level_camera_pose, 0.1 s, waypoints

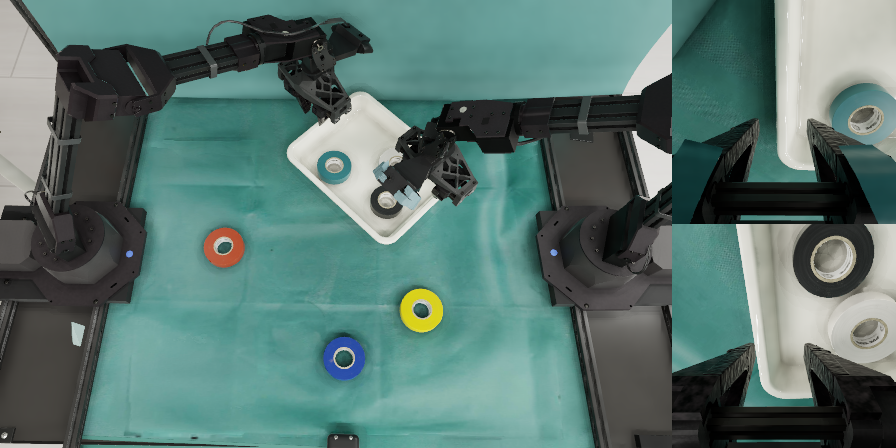R 177 807 412, 1 100 1, -66 0 75, 39. L -37 804 570, 1 100 0, 71 -1 -71, 37. Camera 888, 0 92 38, 100 -1 0
R544702353501600501434500575039 L491701392501600500571499429037

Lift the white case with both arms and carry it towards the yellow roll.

R546703351502600500432501573039 L491701392500600500571500429039
